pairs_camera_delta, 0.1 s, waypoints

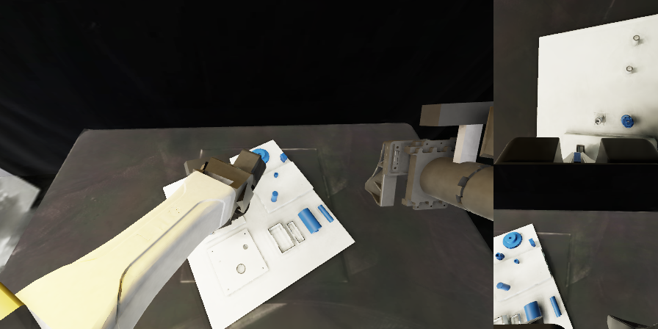R 265 41 386, -5 -22 97, 100 -6 4, 74. L -91 148 513, -44 24 87, 85 -20 48, 7. Camera 553, -1 -56 -83

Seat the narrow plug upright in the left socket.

R: position x=+0 y=+0 z=+0 rotation rx=-0.1 ry=+0.0 rz=+0.0 | L: position x=+6 y=+3 z=+9 rotation rx=-1.0 ry=-0.2 rz=+0.4 grip=-7
